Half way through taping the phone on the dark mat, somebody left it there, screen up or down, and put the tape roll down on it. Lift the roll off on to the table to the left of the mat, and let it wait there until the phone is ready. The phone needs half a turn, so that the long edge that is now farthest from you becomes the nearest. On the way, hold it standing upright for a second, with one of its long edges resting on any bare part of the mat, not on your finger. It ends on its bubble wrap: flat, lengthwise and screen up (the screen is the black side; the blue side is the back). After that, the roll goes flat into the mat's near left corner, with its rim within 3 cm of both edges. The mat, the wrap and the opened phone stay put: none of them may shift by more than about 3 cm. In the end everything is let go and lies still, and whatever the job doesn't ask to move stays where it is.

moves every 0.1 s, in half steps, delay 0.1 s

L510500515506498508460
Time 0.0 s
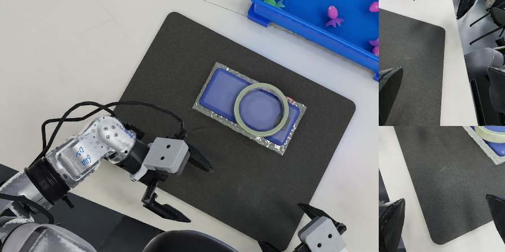C578 R536736259442556559576512564084e552701189 L506733269580538453461474412083e437707261

L519500528513496516460
L540502556527492531466
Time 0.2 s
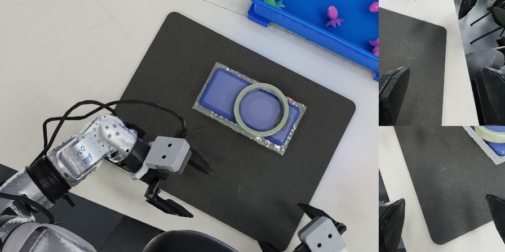C578 R536736259442556559576512564084e552701189 L508733272579542455463475411051e439707263

L552504574536490542485
L559508587540488551495
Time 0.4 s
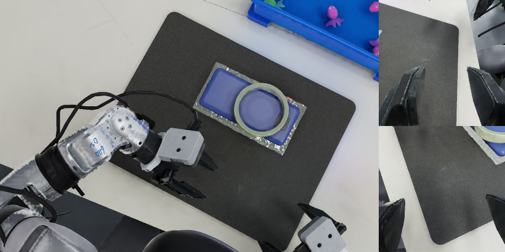C578 R536736259442556559576512564084e552701189 L513732278575554462466482408037e443706270

L555514588540484556500
L547516581536484551500
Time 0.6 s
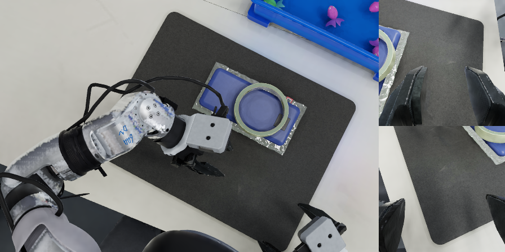C578 R536736259442556559576512564084e552701189 L520731285567569472471490405037e452703278

L538520577532484549500
L522516559523488535500
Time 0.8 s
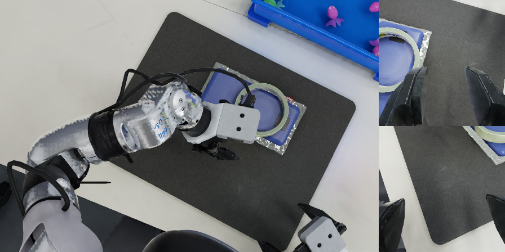C578 R536736259442556559576512564084e552701189 L524732292558580481475495403037e460700284

L513512543517490525500
L502508526509492513500
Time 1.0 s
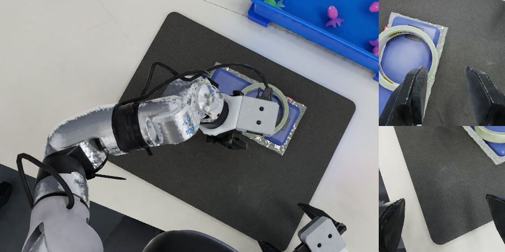C578 R536736259442556559576512564084e552701189 L525734295551585487478498403037e465698286

L504500516507496505500
L502496512
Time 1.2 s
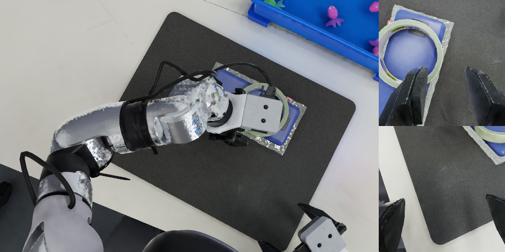C578 R536736259442556559576512564084e552701189 L525735296548587488479498402037e466697286

L504490512
L506490511
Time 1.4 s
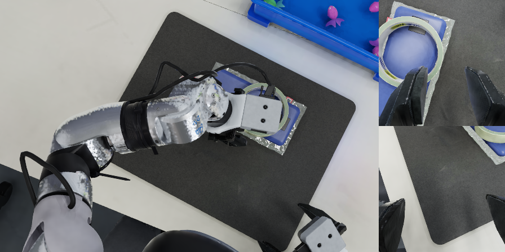C578 R536736259442556559576512564084e552701189 L525735296548587488479498402037e466697286

L506490511
L505492509
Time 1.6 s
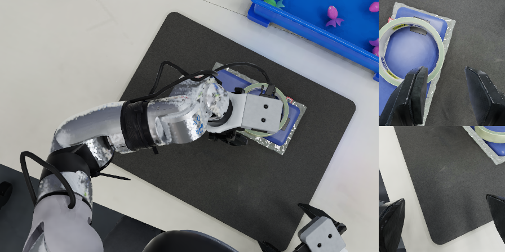C578 R536736259442556559576512564084e552701189 L525735296548587489479499402037e466697286

L503494505
L502496504
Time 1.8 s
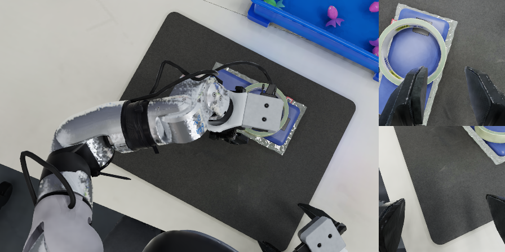C578 R536736259442556559576512564084e552701189 L526734297549587490479500402037e466697286

hold
hold
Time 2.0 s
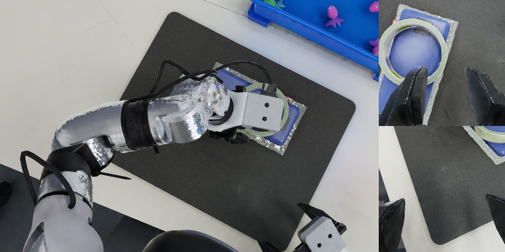C578 R536736259442556559576512564084e552701189 L526734297549587490479500402037e466697286

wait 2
L511516499497500499500
L521532498
L528544497
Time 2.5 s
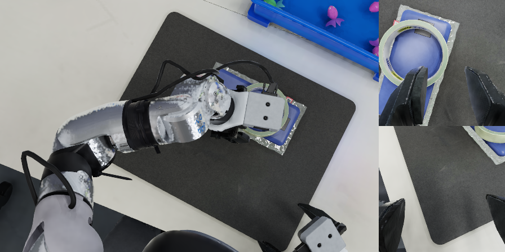C578 R536736259442556559576512564084e552701189 L528736297550586489480500402037e468698286

L523552497
L515546494
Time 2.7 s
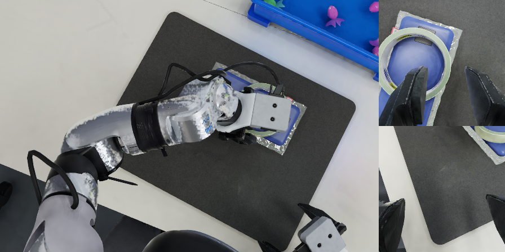C578 R536736259442556559576512564084e552701189 L530739297550586490480500402037e470699285

L511538494
L504524495
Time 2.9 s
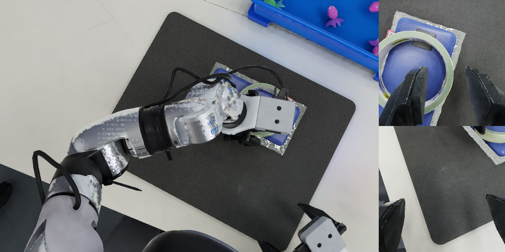C578 R536736259442556559576512564084e552701189 L532742297550586490480500402037e471700284

L502516495
L497510495499502503463
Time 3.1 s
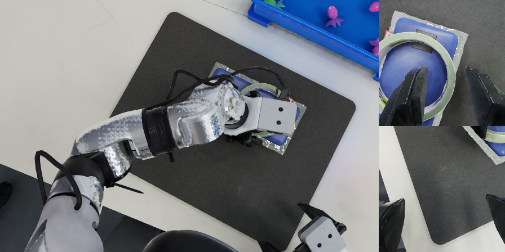C578 R536736259442556559576512564084e552701189 L532743297550586490481500402037e472700283

L499506494498502501463
L498506492498502501477
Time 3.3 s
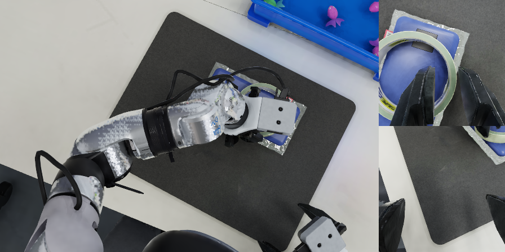C578 R536736259442556559576512564084e552701189 L532743297550586490481500402009e472700283

L499506494498502501492
L499504494498502501492
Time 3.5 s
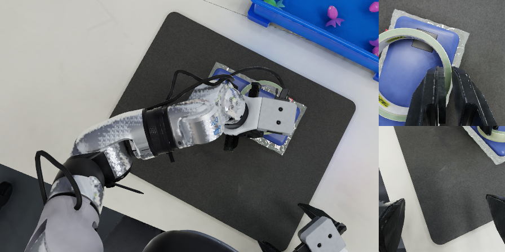C578 R536736259442556559576512564084e552701189 L532743297550586490480500402008e472700283

L497504495498500501492
L494486497
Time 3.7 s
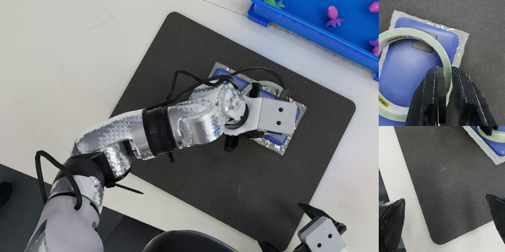C578 R536736259442556559576512564084e552701189 L532744297550586490480500402008e472700283

L492468497
L456464516498494501492
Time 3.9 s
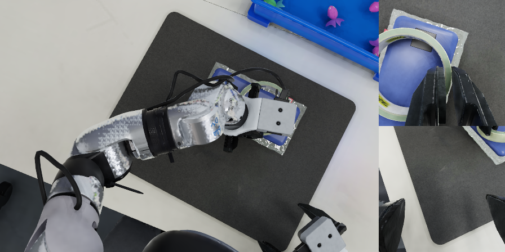C578 R536736259442556559576512564084e552701189 L531743296548587490480499402008e471700284

L425466537499486498492
R498500517497496495500 L389478556501480497492
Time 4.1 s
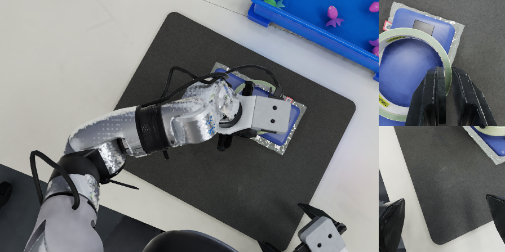C578 R536736259442556559576512564084e553701190 L524741300547588492484499401008e466699285

R496500536494492489500 L377486558500478496492
R491504570487486480500 L372488565503478494492
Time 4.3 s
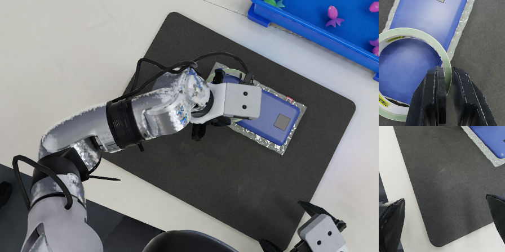C578 R536735263442557558575510566084e554702194 L512741304547588494492498400008e456698284

R488510590482480474500 L373486569504478491492
R486516602476478467500 L373486573504478491492
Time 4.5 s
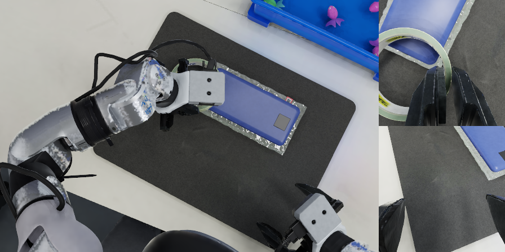C578 R535733273443562554571505570084e558703204 L499742309547588497498498400008e447697282

R488524597472480467500 L369486578504476491492
R489526596471480466500 L374496575503476494492
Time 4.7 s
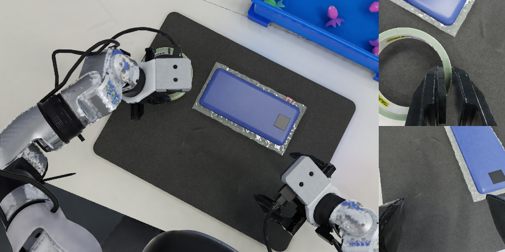C578 R533734283446570546566502575084e560702219 L488742315548588500505497400008e441695279

R493526599472480465500 L381502569504480495492
R500524590475482466500 L407518555504486495492
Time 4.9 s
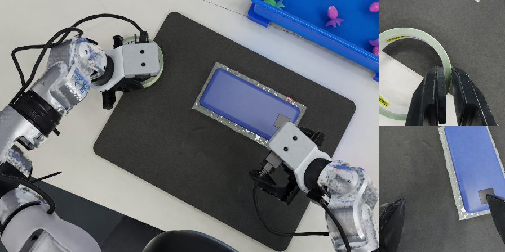C578 R531734292450578537560501580084e559699232 L478743320549587503511497401008e438693278

R504522581479484468500 L425530542505492497492
R510516558485490476500 L455530526
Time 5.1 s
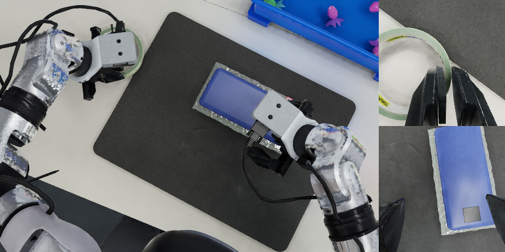C578 R530736300455584529555500583084e556694243 L471746323550586505514497401008e438693278

R511510539492494484500 L474520516
R514504518495498491500 L489508508
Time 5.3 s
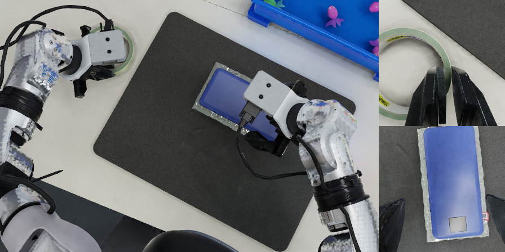C578 R530738304459588525553501585084e553692249 L469748325551586506514499401008e439694279

R508496511 L491504505
R505492509 L492502502
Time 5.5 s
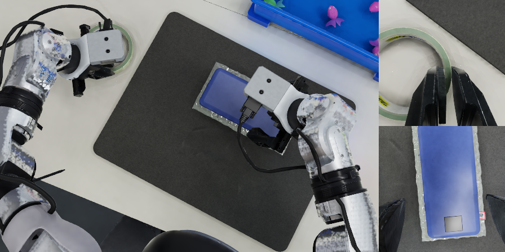C578 R531738304460588524553502585084e552691250 L469748325551586506514499401008e440694279

R503490510 L492502502
R502490508 L494502501
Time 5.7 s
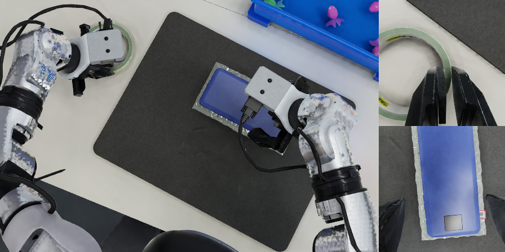C578 R531739304460588523553502585084e552691250 L469748325551586506514499401008e440694279

R502490508 L493502499
R501492506 L494502501
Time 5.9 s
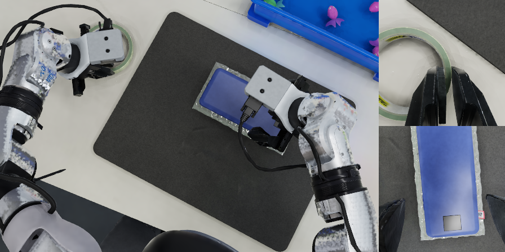C578 R531738304460589524553501585084e551691250 L469748325551586506514499401008e440694279

R500494504 L494502501
L494502501
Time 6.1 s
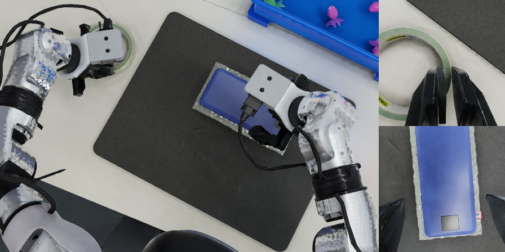C578 R531737305461589524553500585084e551691250 L469748325551586506514499401008e440694279

L496502500
L496502500
L496502500
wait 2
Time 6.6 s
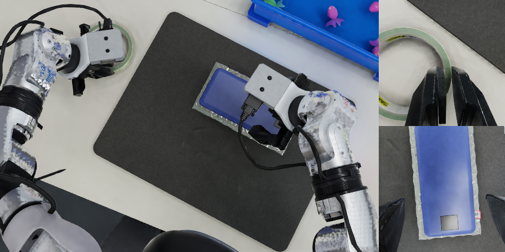C578 R532737305461589524553500585084e551690250 L469748325551586506513499401008e440694279

hold
hold
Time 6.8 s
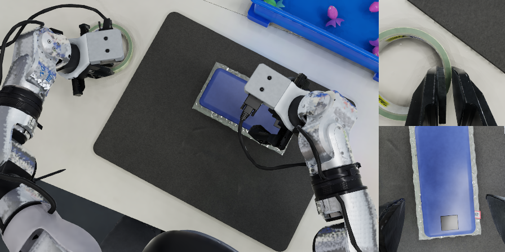C578 R531737305461589524553500585084e551691250 L469748325551586506513499401008e440694279

hold
R496514505
R489526510 L497504499
R488542515 L497504499498500501530
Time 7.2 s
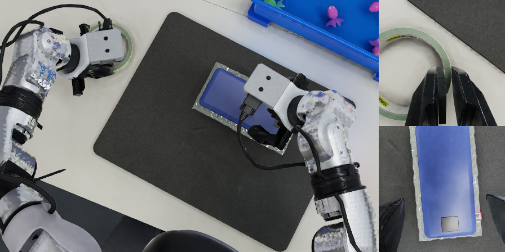C578 R530739306460588524552501585084e550691251 L469748325551586506513499401008e440694279

R489548517 L497504499498498501530
R491542514 L504502498499500498523
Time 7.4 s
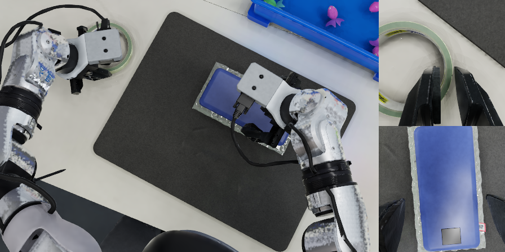C578 R528743307460588524552501585084e546691253 L467750325549587506516498401032e440694279

R498534510 L512494501502502495506
R501526506 L511494503
